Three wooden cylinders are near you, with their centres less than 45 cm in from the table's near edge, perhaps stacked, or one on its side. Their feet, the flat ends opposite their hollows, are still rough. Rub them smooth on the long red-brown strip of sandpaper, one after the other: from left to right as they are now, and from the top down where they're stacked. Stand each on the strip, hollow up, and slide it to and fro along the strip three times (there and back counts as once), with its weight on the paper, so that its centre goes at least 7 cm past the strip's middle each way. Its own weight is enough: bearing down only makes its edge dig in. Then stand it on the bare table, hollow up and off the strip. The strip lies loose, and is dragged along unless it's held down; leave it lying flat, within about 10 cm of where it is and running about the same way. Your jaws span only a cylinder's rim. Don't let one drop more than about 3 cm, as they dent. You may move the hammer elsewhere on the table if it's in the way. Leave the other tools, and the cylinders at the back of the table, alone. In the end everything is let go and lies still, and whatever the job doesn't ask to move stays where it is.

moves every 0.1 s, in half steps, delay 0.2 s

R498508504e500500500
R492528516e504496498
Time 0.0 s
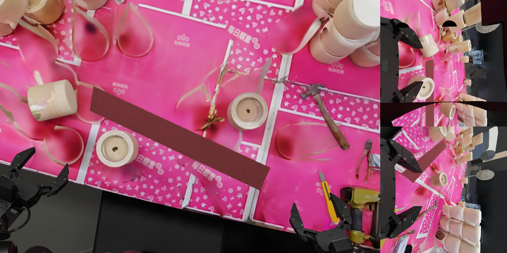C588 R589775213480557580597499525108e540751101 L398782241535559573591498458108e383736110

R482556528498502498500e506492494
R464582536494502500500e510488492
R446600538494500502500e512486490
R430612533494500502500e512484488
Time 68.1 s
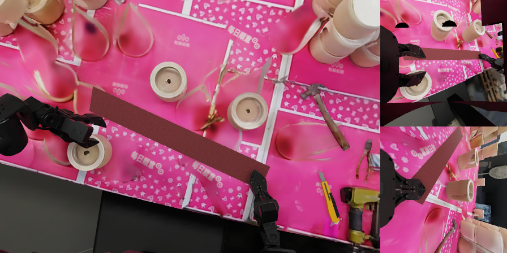C588 R558832223485562577598498520000e552745100 L427794254536592487455505411048e349695212

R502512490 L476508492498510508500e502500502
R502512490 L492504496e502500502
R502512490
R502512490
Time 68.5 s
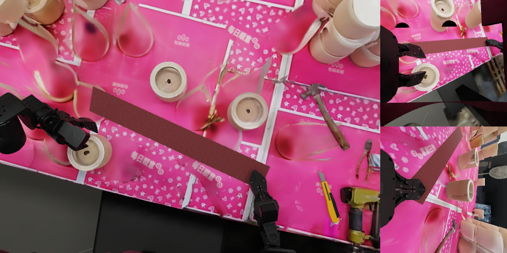C588 R558832223485562577598498520000e552745100 L420796251526595483444500417048e349695212

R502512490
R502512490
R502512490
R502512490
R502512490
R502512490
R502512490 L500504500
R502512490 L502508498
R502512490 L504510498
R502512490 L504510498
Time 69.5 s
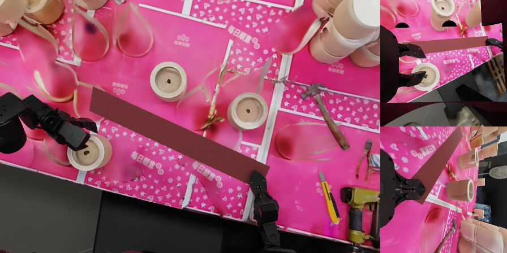C588 R558832223485562577598498520000e552745100 L420797251526595482444500417048e349695212

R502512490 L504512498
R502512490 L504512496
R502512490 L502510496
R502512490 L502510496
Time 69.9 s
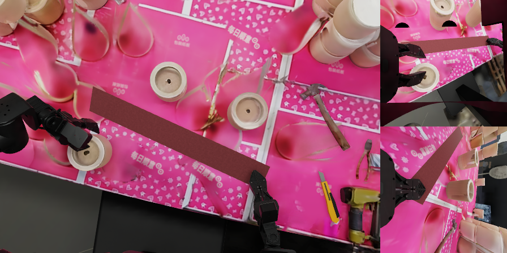C588 R558832223485562577598498520000e552745100 L421799250526595482444500417048e350696214

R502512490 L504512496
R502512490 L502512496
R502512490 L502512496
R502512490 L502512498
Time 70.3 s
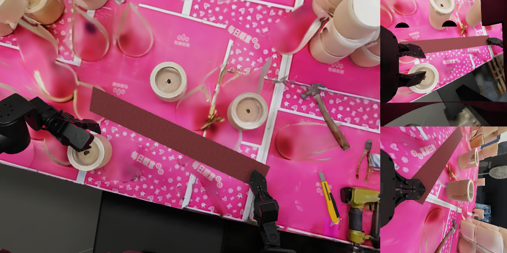C588 R558832223485562577598498520000e552745100 L421801250526595482444500417048e351696214

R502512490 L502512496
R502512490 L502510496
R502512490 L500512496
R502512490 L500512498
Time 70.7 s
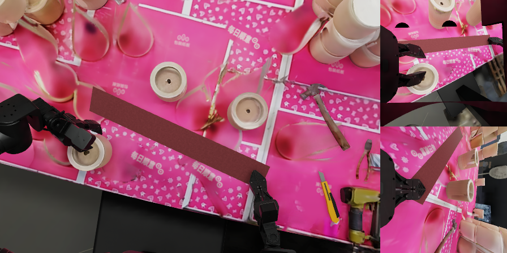C588 R558832223485562577598498520000e552745100 L422803249526595483444500417048e351696215

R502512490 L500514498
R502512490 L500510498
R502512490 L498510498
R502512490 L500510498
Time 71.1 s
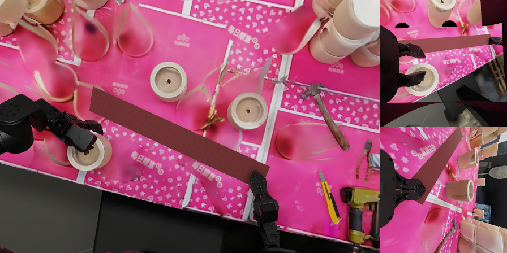C588 R558832223485562577598498520000e552745100 L422805249526595483444500417048e352697217

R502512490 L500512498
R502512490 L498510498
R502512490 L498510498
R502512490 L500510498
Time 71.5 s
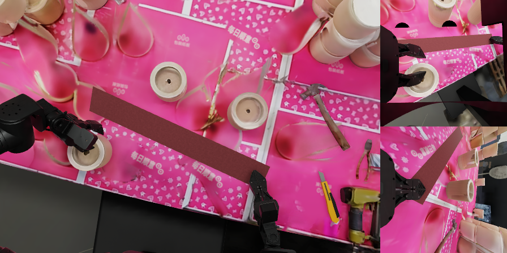C588 R558832223485562577598498520000e552745100 L422807249526595483444500417048e353697217

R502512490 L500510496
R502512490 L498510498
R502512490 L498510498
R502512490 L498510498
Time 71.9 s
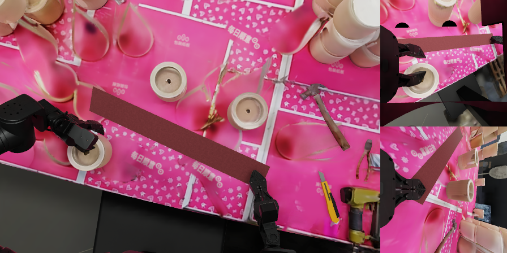C588 R558832223485562577598498520000e552745100 L422808249526595483444500417048e353698218

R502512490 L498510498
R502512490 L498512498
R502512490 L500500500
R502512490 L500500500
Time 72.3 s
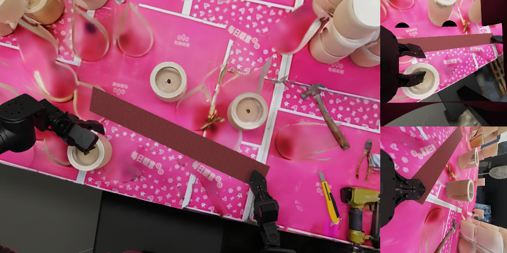C588 R558832223485562577598498520000e552745100 L422809250526595482444500417050e354698218

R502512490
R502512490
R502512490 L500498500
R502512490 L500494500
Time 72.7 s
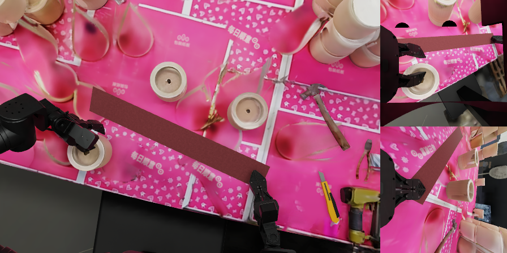C588 R558832223485562577598498520000e552745100 L422810250526595482444500417051e354698219

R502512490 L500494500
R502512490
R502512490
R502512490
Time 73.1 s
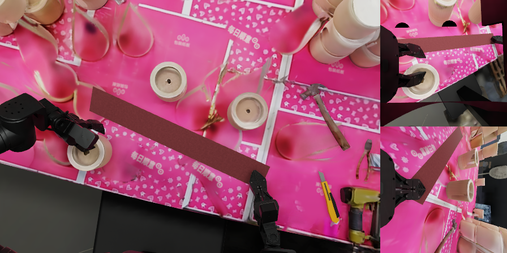C588 R558832223485562577598498520000e552745100 L422809250526595483444500417050e354698218

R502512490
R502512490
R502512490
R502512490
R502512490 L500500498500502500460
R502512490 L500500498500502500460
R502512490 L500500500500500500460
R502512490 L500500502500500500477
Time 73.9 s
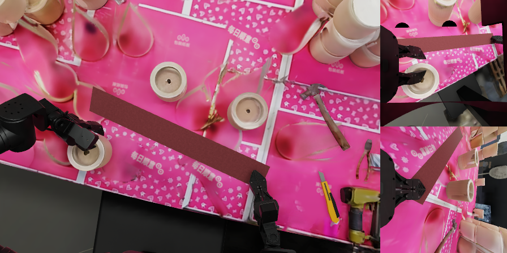C588 R558832223485562577598498520000e552745100 L422809249526595482444499417023e354698218

R502512490 L500498502502500498483
R502512490 L500496502502500498483
R502512490 L502498502500500500483
R502512490 L502476504
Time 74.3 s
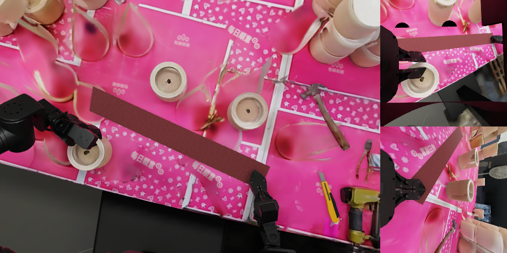C588 R558832223485562577598498520000e552745100 L422809249526595482444500417018e353698218

R502512490 L504454504500498500490
R502512490 L516456510502486498490
R502512490 L524468512502476498490
R502512490 L530482514502470498490
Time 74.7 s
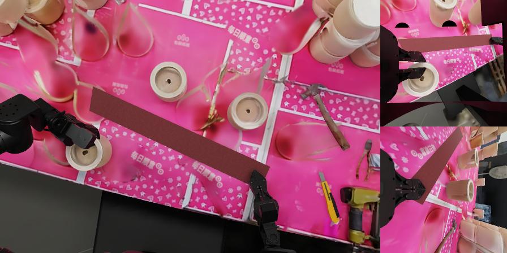C588 R558832223485562577598498520000e552745100 L422804249526595482447499415018e352697216

R502512490 L534488516502466498490
R502512490 L534492514502466498490
R502512490 L532494512500466498490
R502512490 L532494512500466498490
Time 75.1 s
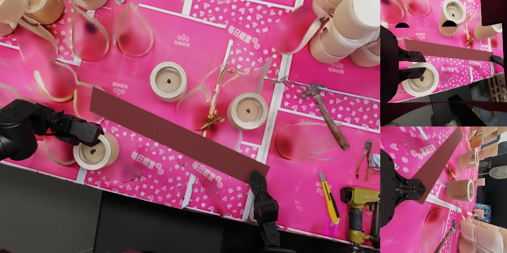C588 R558832223485562577598498520000e552745100 L427802253530595491473499404018e351696215

R502512490 L534494516502466500490
R502512490 L536494514502466500490
R502512490 L536494514502466498490
R502512490 L534494516500466498490
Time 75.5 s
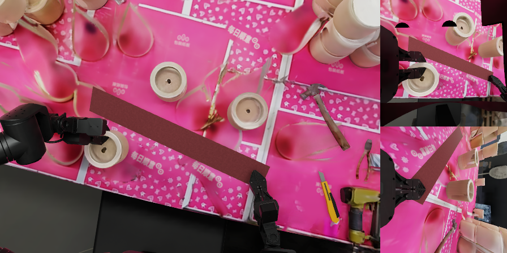C588 R558832223485562577598498520000e552745100 L432803255530595500501499400018e353696217

R502512490 L534492518500466498490
R502512490 L534492520502466498490
R502512490 L534494520504464498490
R502512490 L534494518502464498490
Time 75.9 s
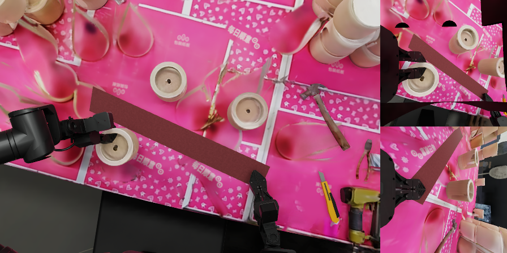C588 R558832223485562577598498520000e552745100 L438803257529595508529499404018e356697221

R502512490 L534494520502464498490
R502512490 L536494522502464498490
R502512490 L536492522502464496490
R502512490 L536494522502464496490
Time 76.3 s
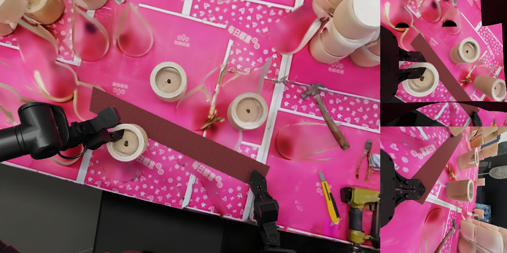C588 R558832223485562577598498520000e552745100 L442803260526596515551500414018e359699224

R502512490 L534494522502464498490
R502512490 L536494520502464498490
R502512490 L534494518502466496490
R502512490 L526492514502478496490
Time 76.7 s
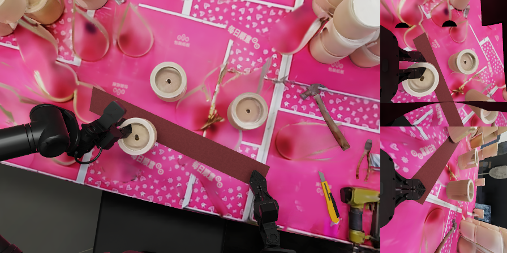C588 R558832223485562577598498520000e552745100 L448804263520596522573500432018e362701227

R502512490 L522492510502484498490
R502512490 L524492512502482498490
R502512490 L524492512502484496490
R502512490 L522492510502486496490
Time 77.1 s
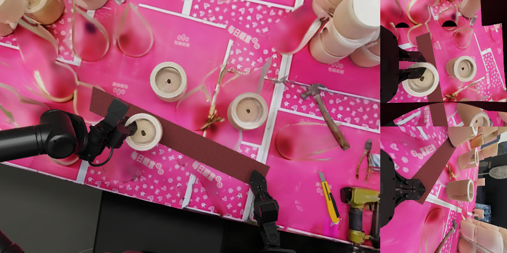C588 R558832223485562577598498520000e552745100 L451804265515596525585500447018e365703229

R502512490 L516490510502490498490
R502512490 L518490510502492498490
R502512490 L520490512502488496490
R502512490 L520490512502488496490
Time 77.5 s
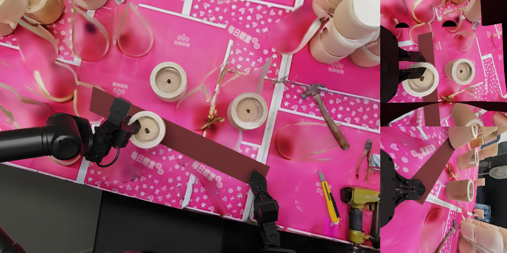C588 R558832223485562577598498520000e552745100 L453804265513596526589501454018e367704231

R502512490 L516490510502494498490
R502512490 L512490508
R502512490 L510490508
R502512490 L508490510
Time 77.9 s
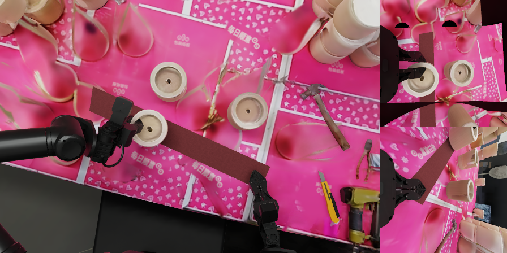C588 R558832223485562577598498520000e552745100 L454804265512596527591500459018e368705232

R502512490 L508490510
R502512490 L510490510
R502512490 L508492508
R502512490 L504496504
R502512490 L502498502
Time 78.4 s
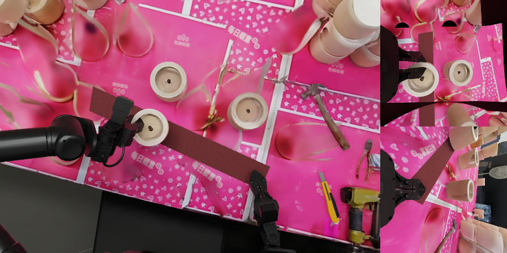C588 R558832223485562577598498520000e552745100 L455803266512595527591500459018e368705232

R502512490
R502512490
R502512490
R502512490 L502504502502498498490
R502512490 L502512506
R502512490 L500520502
R502512490 L500526502
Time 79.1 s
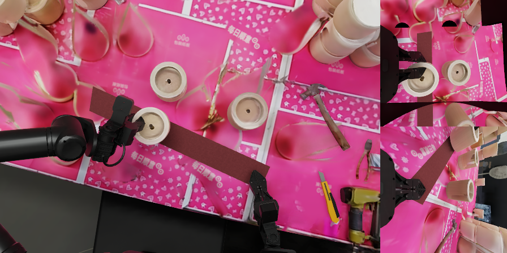C588 R558832223485562577598498520000e552745100 L456803268514595529592499460018e368705232

R502512490 L498522500
R502512490 L496516498
R502512490 L498512498
R502512490 L498512498
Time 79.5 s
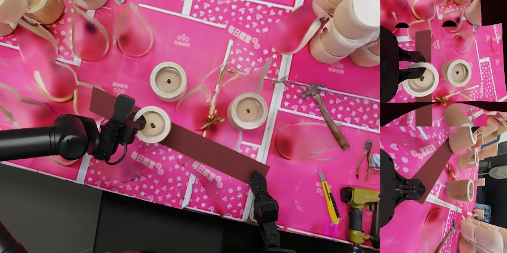C588 R558832223485562577598498520000e552745100 L456806268514595529592499460018e369707232

R502512490 L508514494496500494490
R502512490 L516516490494500486490
R502512490 L526516482494500492490
R502512490 L536512476
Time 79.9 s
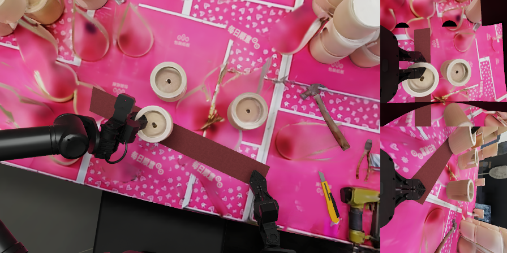C588 R558832223485562577598498520000e552745100 L459807269518594528591494460018e371708233

R502512490 L544510466
R502512490 L544512462
R502512490 L544512464
R502512490 L544514464
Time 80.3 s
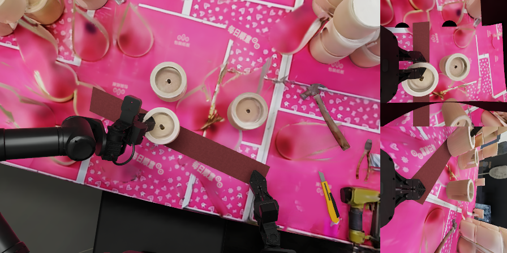C588 R558832223485562577598498520000e552745100 L466808267519594529592494461019e375709235

R502512490 L542514464
R502512490 L542516462
R500512490 L542514460
R500512490 L544512454494504500490e536516512
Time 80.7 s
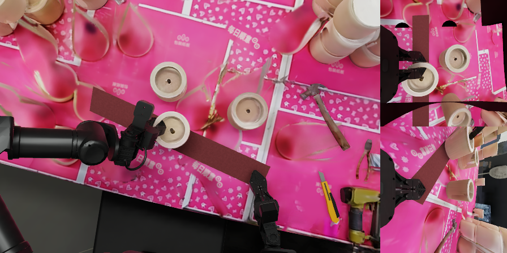C588 R559832223485562577598498520000e552745100 L474808264519594529592493461019e380711238

R500512490 L554508456496504498490
R500514488 L540510466
R500512490 L544514468
R500512490 L544516468
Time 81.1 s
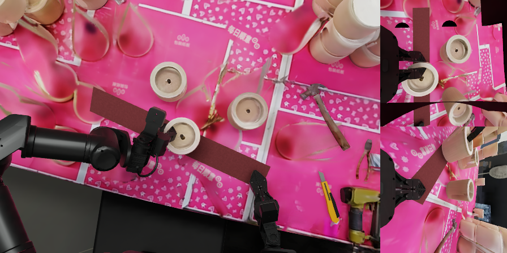C588 R559832223486562577598498520000e552745100 L484808259519594528592493461019e388714241

R500514488 L542516466
R498514488 L542518464494502502490
R498512490 L542514460494504502490
R498512490 L542512458496504500490
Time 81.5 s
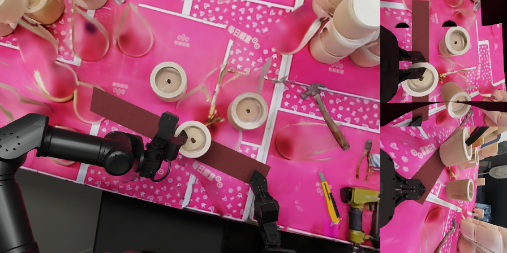C588 R559832223486562577598498520000e552745100 L492808256519594529592493461019e395716242

R498514490 L536510460
R498514490 L532512466
R498512490 L506516482498502506490
R498512490 L480514492500502512490
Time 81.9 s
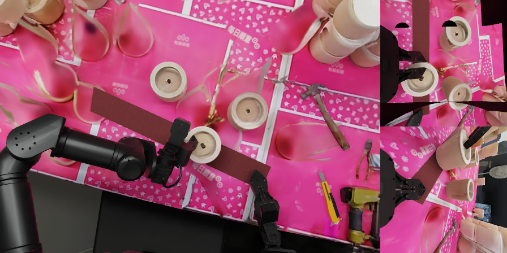C588 R559832223486562577598498520000e552745100 L500808251520594529592493461019e403718243

R498512490 L454512504502502516490
R498512490 L434514515504502516490
R498512490 L424518525502500512490
R498512490 L422520525500498508490
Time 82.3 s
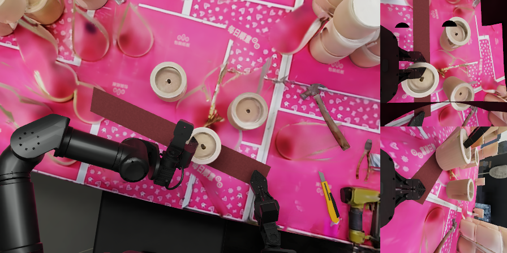C588 R559832223486562577598498520000e552745100 L496808252515594530591499459018e402717243

R498512490 L418518525500498508490
R498512490 L416518523498498508490
R498514490 L418522523498498508490
R498514488 L418524523498500508490
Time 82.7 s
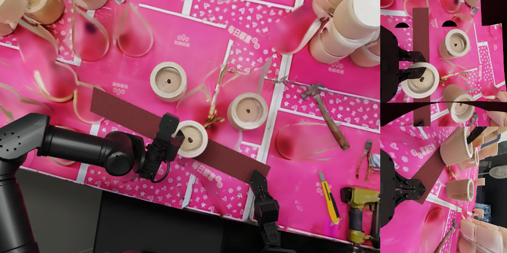C588 R559832223486562577598498520000e552745100 L485808258514594530591499460018e393714242

R500512490 L416524523498498508490
R500512490 L412522525498496508490
R500512490 L412520521498498508490
R500512490 L410520521498498508490
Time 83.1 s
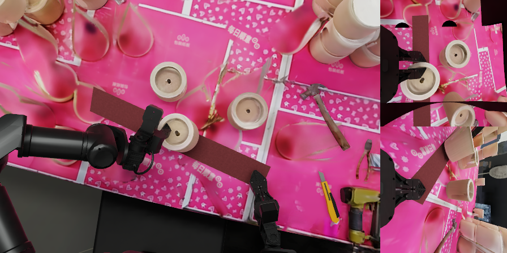C588 R559832223486562577598498520000e552745100 L475808263515594530591499459019e384711240

R500512490 L414518521498498508490
R500512490 L414518521498498508490
R500512490 L420522521498498508490
R500512490 L424524521500498508490
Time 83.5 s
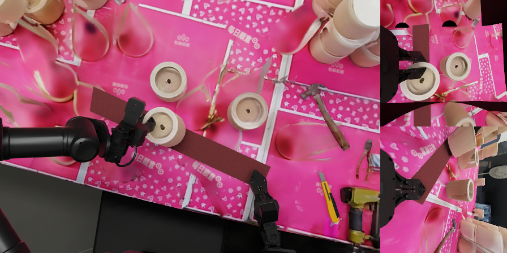C588 R559832223485562577598498520000e552745100 L462808268515594530591499459020e375708236

R500512490 L454522506494496498490
R500512490 L476520494490496488490e478496486
R500512490 L502518482492498494490
R500512490 L518518474
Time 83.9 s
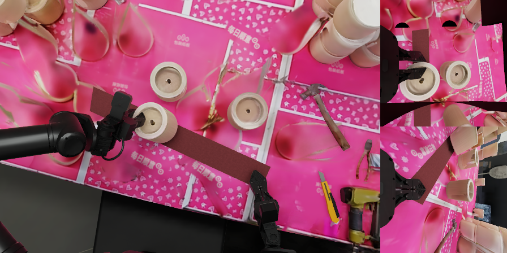C588 R559832223485562577598498520000e552745100 L456809271519594529591494459020e369706232

R500512490 L530516468
R500512490 L532518462
R500512490 L530516462
R500512490 L536512460
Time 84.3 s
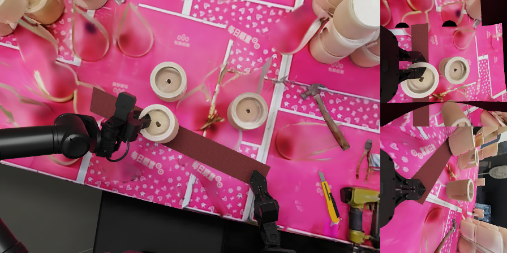C588 R559832223485562577598498520000e552745100 L461808270520594529591493460018e372706234

R500512490 L540510454494502500490
R500512490 L544510448494504500490
R500512490 L542506454494504500490
R500512490 L544510460
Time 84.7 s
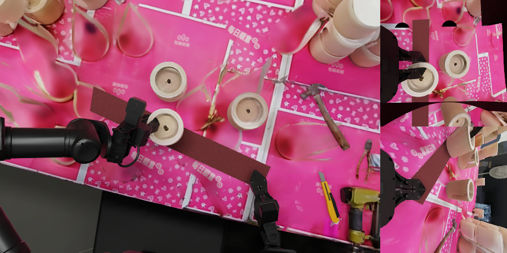C588 R559832223486562577598498520000e552745100 L469808266519594529592493461019e377708237

R500512490 L544512468
R500512490 L544514470
R498512490 L542518470
R498512490 L564526461e564528519
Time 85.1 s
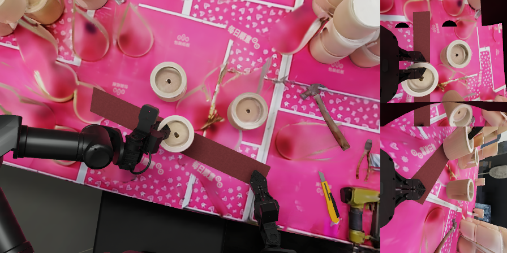C588 R559832223486562577598498520000e552745100 L476808261520594528592492461019e384710240

R498512488 L574522445494504500490e566528517
R498514488 L583520435494508498490e570530517
R498514490 L581518429492510496490
R498514490 L605536415490510500490e596542519
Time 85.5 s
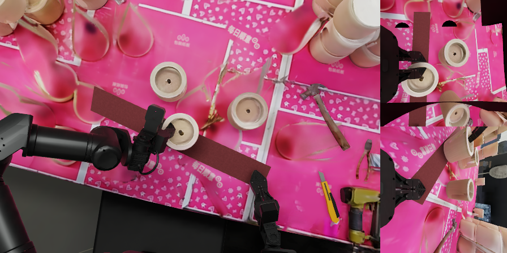C588 R559832223486562577598498520000e552745100 L480807263517594531593495464018e389711241

R498512490 L581528409488516496490
R498512490 L506530468494502506490
R496512490 L506528474494500506490
R496512490 L510524468494502504490
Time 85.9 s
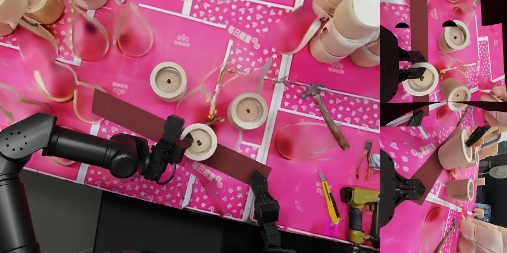C588 R559832223486562577598498520000e552745100 L496807255521593529591492460019e399714243

R498512490 L508518462494502502490
R496512490 L510514458494504502490
R496512490 L510512456492506502490
R496512490 L508512462494506502490
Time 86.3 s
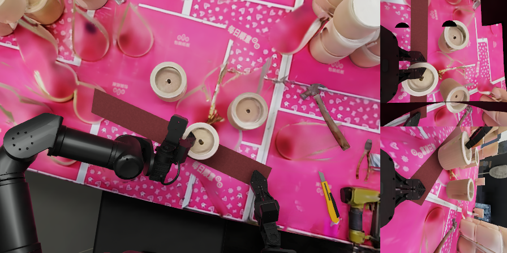C588 R559832223486562577598498520000e552745100 L498807254519593530592493462019e402715244

R496512490 L506512470496504502490
R496512490 L508514474
R496512490 L510514474
R496512490 L506516478494502502490
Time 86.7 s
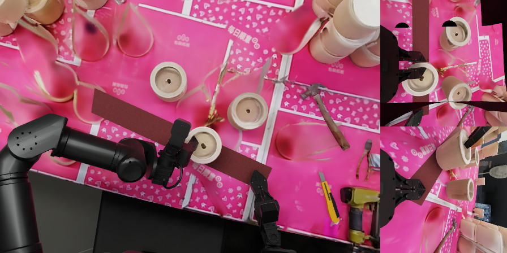C588 R559832223486562577598498520000e552745100 L500807252519594529592493461019e404716244

R496512490 L502516480
R496512490 L500516480
R496512490 L498512480
R496512490 L498510478
